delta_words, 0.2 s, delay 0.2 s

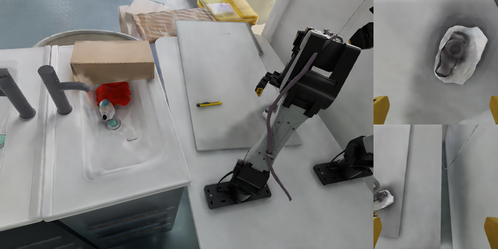R 589 353 592, -11 89 44, 97 1 23, 94. L 376 567 539, -6 100 -1, 84 4 -55, 94. Camera 663, 9 81 58, 99 -11 0

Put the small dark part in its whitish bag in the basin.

R right 0 tipaway 0 open 1 L right 16 up 9 away 4 tipaway 1 cw 5 tipright 2
